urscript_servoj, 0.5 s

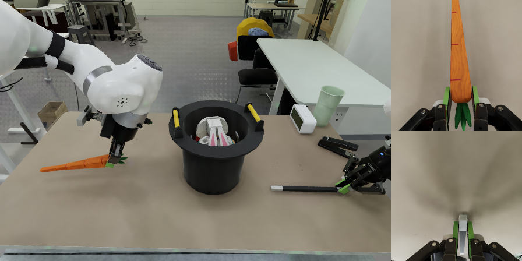R joints -14 -13 -9 -157 34 128 46, 344 -451 21, 1 50 -86, -100 2 0, 11. L joints 11 1 -40 -131 24 112 -138, 418 265 61, -6 45 -89, 99 15 0, 30. Camera -64 7 562, 78 -1 -62, -1 -100 1
servoj([-0.2515, -0.2187, -0.1487, -2.7321, 0.6007, 2.2262, 0.8035]) # right
rq_move(220) # right
servoj([0.1901, 0.0181, -0.7027, -2.2862, 0.4142, 1.9622, -2.4026]) # left
rq_move(161) # left

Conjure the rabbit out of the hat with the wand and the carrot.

servoj([-0.2765, -0.3262, -0.1414, -2.7130, 0.5324, 2.1185, 0.8895]) # right
rq_move(255) # right
rq_move(254) # left
